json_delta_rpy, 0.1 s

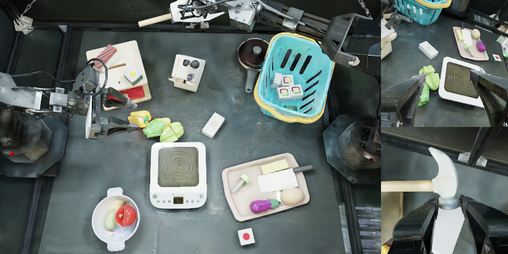R 320 20 180, 47 25 -85, 32 -94 -10, 26. L 21 155 181, 5 -93 -38, -93 -18 32, 60. Camera -287 18 895, 37 0 -93, 2 -100 1

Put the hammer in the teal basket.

{"right": {"position": {"x": -7.2, "y": -24.1, "z": 6.2}, "rotation": {"roll": -1.8, "pitch": 1.0, "yaw": 1.9}, "grip": 0.00}}
